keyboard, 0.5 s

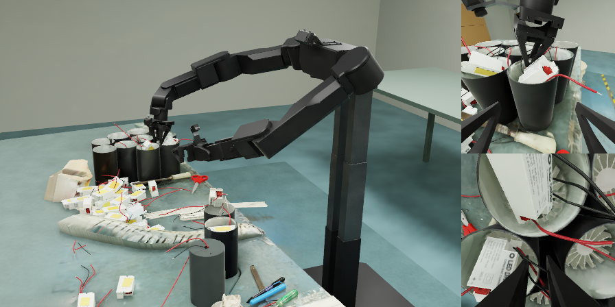R -296 720 2117, -10 98 -19, -90 -1 43, 22. L -191 730 2050, -72 17 67, 68 1 73, 99. Camera 866, 0 34 94, 100 0 0

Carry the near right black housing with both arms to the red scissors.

R> x2 L> d1 f1 w1
